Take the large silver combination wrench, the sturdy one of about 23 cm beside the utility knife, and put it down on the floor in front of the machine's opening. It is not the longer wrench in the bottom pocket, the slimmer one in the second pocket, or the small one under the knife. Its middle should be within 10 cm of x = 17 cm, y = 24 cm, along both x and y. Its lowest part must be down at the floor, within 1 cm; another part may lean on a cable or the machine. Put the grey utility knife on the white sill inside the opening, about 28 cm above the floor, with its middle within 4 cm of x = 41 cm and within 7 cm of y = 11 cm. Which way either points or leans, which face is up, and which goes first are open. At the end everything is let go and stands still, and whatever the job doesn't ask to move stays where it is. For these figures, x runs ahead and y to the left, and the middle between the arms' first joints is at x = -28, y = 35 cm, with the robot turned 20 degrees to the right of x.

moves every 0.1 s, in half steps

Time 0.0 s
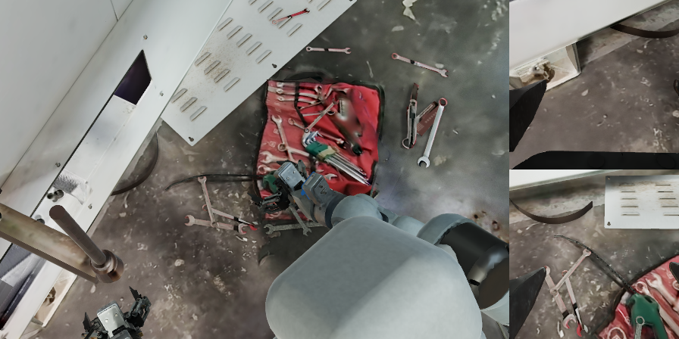C568 R498838384440558555566499575102e619779294 L417837316457558569585501553102e498783188

R520504507497506500500
R541508516496512499500
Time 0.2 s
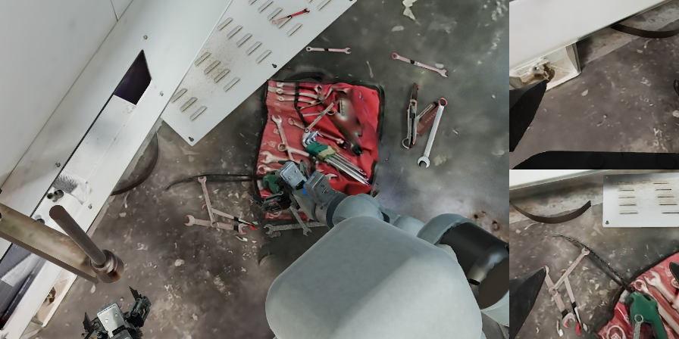C568 R501839385441559555568499573102e619779293 L417837316457558569585501553102e498783188

R574516531490522497500
R597520541487530498500
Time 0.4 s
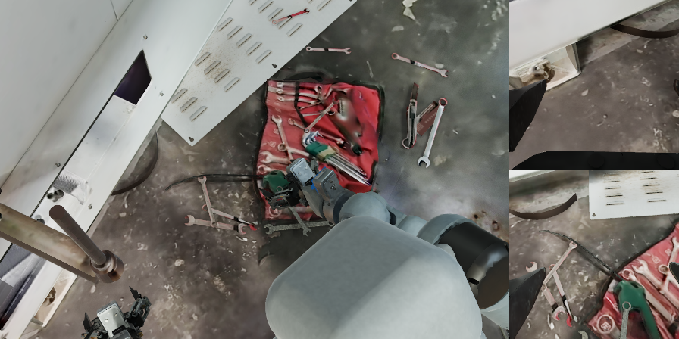C568 R509841388446562557574502567102e620778290 L417837316457558569585501553102e498783188

R615520550488534496500e516484479
R621524549485534496500e517482488
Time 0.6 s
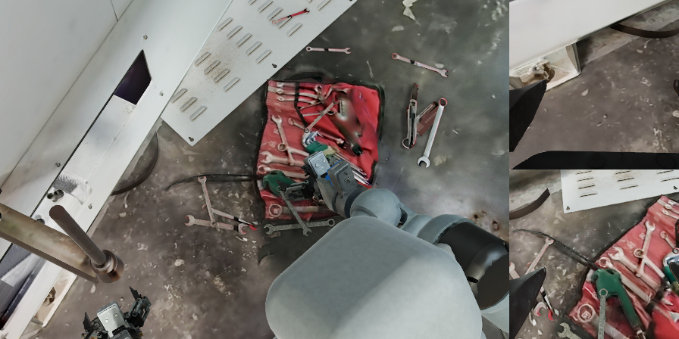C568 R520843393454565560582505557102e621776288 L417837316457558569585501553102e498783188

R624524552485534496500
R627524551486536495500
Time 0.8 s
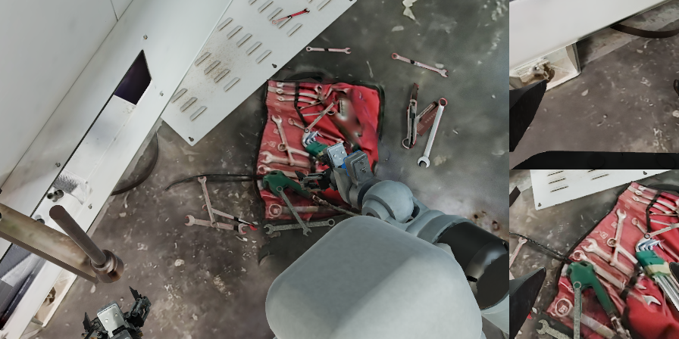C568 R532846398462569561588506547102e622776287 L417837316457558569585501553102e498783188

R625526550484538495500e508494503
R624524552485536496500e515492519
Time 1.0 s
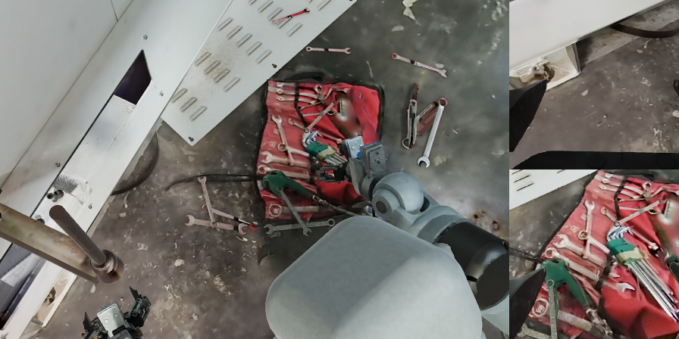C568 R544848403471573562594508534102e622775287 L417837316457558569585501553102e498783188

R626524553486534495500
R626528548484536495500
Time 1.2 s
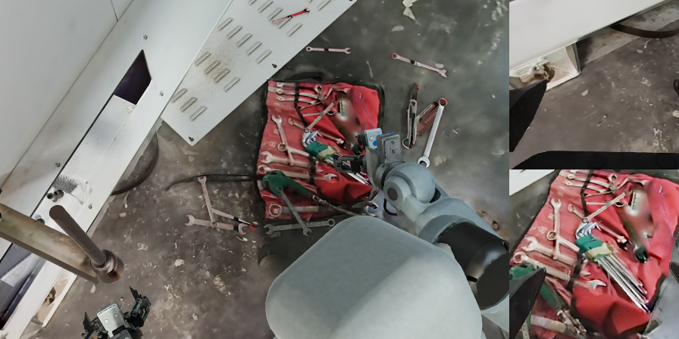C568 R557851407480578560597508522102e622775288 L417837316457558569585501553102e498783188

R624524552485538496500e504502531
R624522554486536495500e513498545
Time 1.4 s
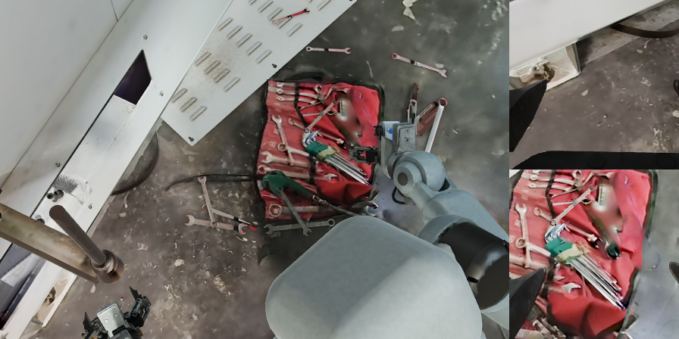C568 R569854412489581557599508508102e622776291 L417837316457558569585501553102e498783188

R627524554486534495500
R624524552485536496500
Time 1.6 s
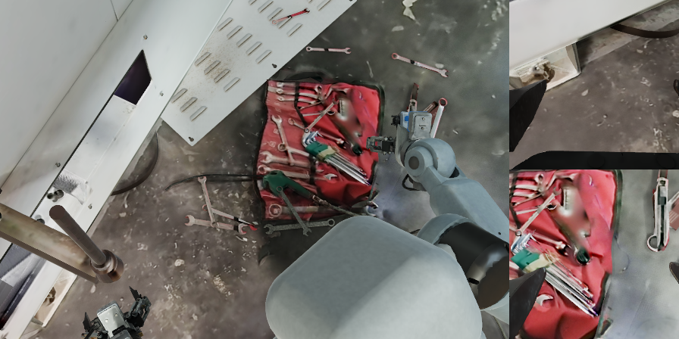C568 R581856417497584554600506496102e622777295 L417837316457558569585501553102e498783188

R626524553485538496500e502502560
R624522554485536496500e514492574
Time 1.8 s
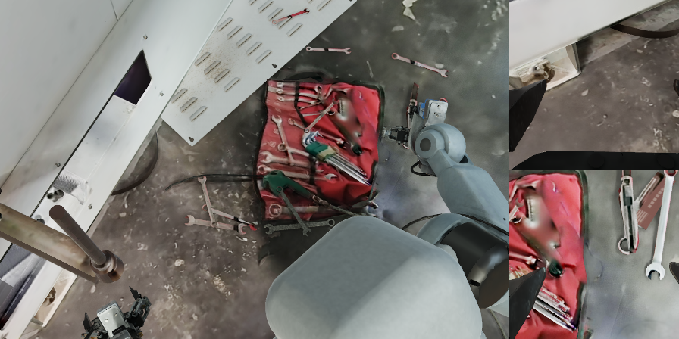C568 R593859422504587549598505482102e622777301 L417837316457558569585501553102e498783188

R624524552485534493500
R618526547486534495500
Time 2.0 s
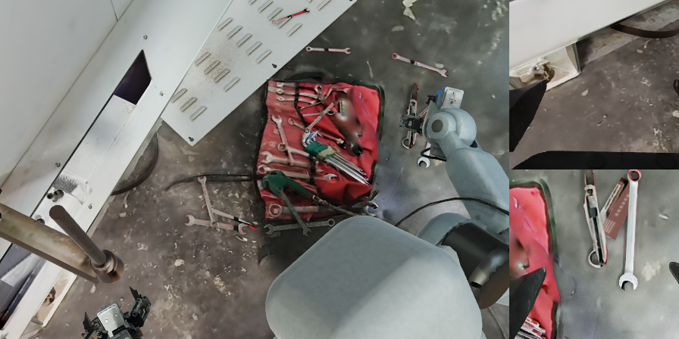C568 R605861427512589543596502471102e622777308 L417837316457558569585501553102e498783188

R591520536490528497500e510484563
R569514525491520498500e519474555
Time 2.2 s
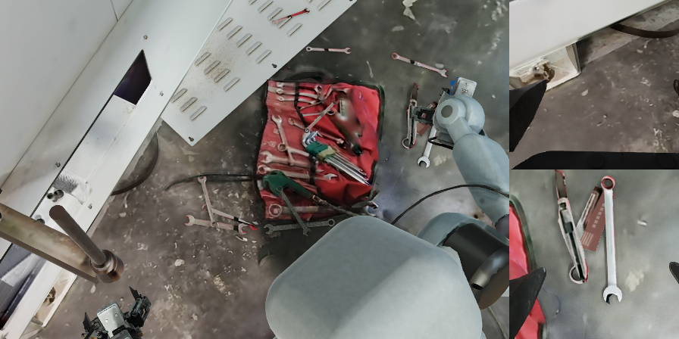C568 R613862431516591539593500462102e623775314 L417837316457558569585501553102e498783188

R536508512494508498500
R513506502
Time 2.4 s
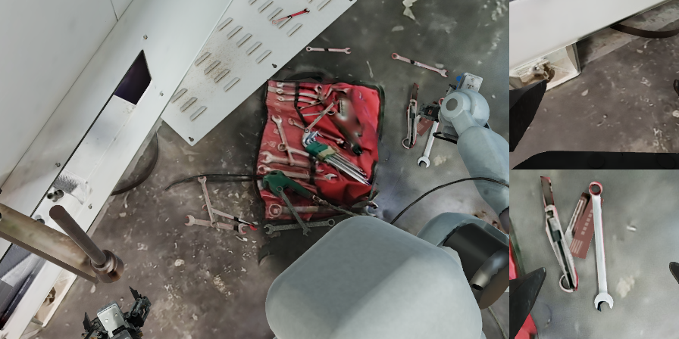C568 R617863432517591537592499460102e624774317 L417837316457558569585501553102e498783188

hold
hold
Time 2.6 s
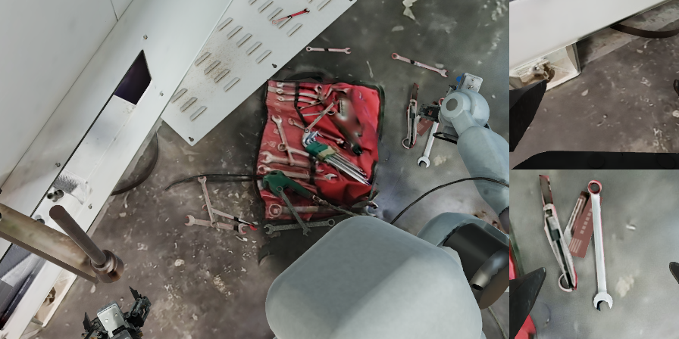C568 R617863431517591537592499460102e624774317 L417837316457558569585501553102e498783188

hold
hold
R497522500500500500460
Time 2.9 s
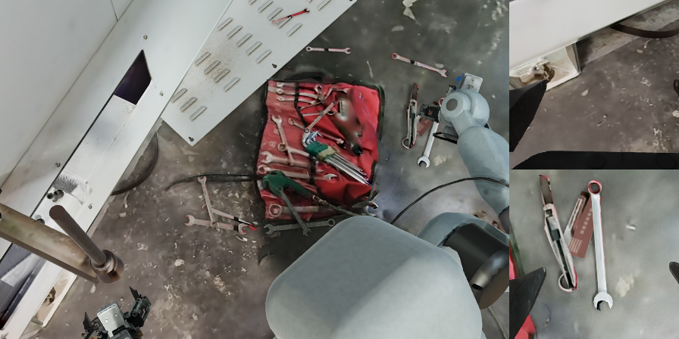C568 R617864432517591537592499460097e624774317 L417837316457558569585501553102e498783188

R498544503500498500460
R500572500500498500460e509486527
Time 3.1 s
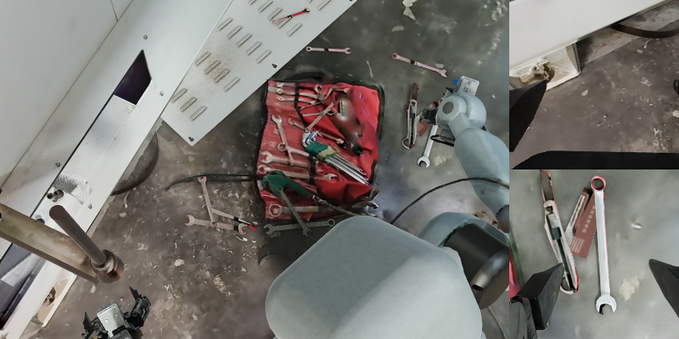C568 R616869432516591538592500461068e624774319 L417837316457558569585501553102e498783188

R503586500500498500470e508484536
R505586496498498496482
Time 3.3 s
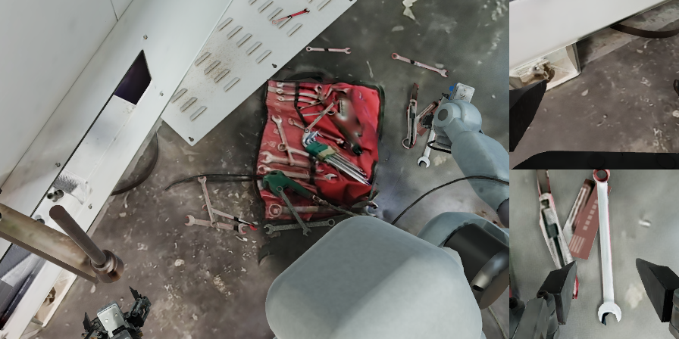C568 R615875433516591539592500462053e625772322 L417837316457558569585501553102e498783188

R504580495497498498491
R501566498e485502529
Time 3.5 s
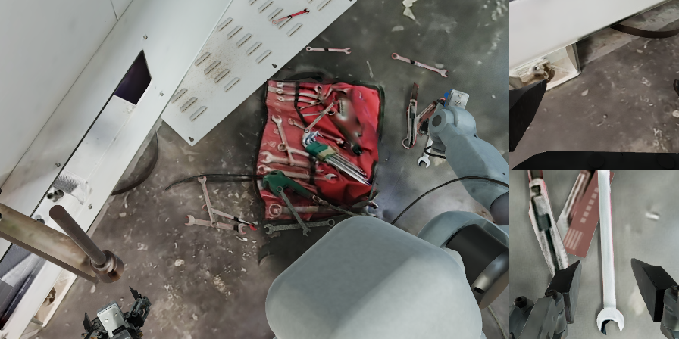C568 R615885433516591538593500463045e622774325 L417837316457558569585501553102e498783188

R507560498e488500529
R507546498
